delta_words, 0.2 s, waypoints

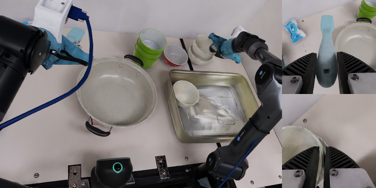R 544 647 717, 11 81 58, 87 20 -45, 9. L -55 434 377, 13 72 68, 98 0 -19, 30. Camera 734, 25 80 54, 95 -30 0

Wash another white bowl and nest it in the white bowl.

R down 12 near 1 ccw 1 close 9 L right 1 down 1 tipaway 0 close 30
